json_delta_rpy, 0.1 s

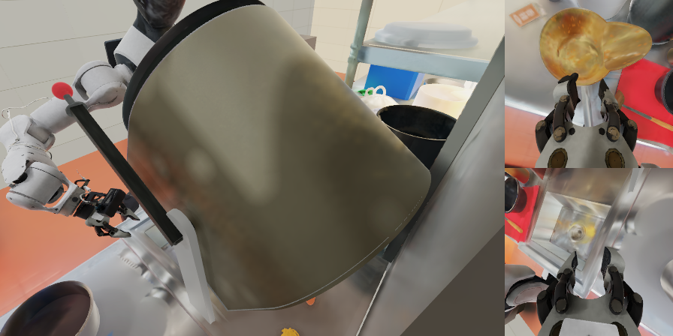R 356 -420 281, 53 52 -67, 42 -85 -32, 45. L 317 551 280, 66 16 -74, 37 -92 13, 35. Camera 919 -544 846, -52 60 -60, 76 65 0

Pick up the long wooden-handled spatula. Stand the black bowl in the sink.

{"right": {"position": {"x": 1.6, "y": 13.2, "z": -6.5}, "rotation": {"roll": 0.0, "pitch": 0.6, "yaw": 0.0}, "grip": 0.38}, "left": {"position": {"x": 0.4, "y": -6.0, "z": 1.4}, "rotation": {"roll": 0.4, "pitch": 0.5, "yaw": -3.4}, "grip": 0.30}}
